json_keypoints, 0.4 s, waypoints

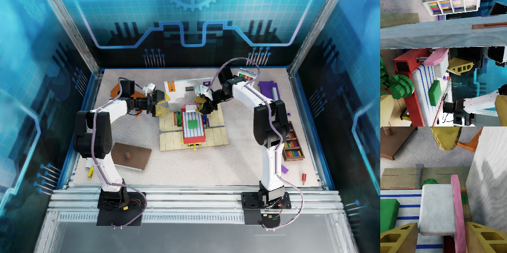R 402 -21 134, -8 84 -54, 100 9 0, 39. L 395 121 159, 12 -96 -24, -6 -25 97, 92. Camera -152 -7 942, 48 2 -88, 0 -100 -2
{"right": {"points": [410.9, -121.5, 198.6, 372.1, -23.5, 134.0, 430.9, -17.9, 134.2]}, "left": {"points": [380.1, 236.5, 187.6, 391.5, 107.1, 213.1, 398.7, 134.8, 105.0]}}

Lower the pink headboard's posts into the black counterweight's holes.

{"right": {"points": [409.8, -122.3, 194.0, 390.2, -22.2, 129.9, 410.1, -20.3, 130.0]}, "left": {"points": [379.9, 236.5, 187.4, 391.3, 107.0, 213.4, 398.2, 134.9, 104.2]}}
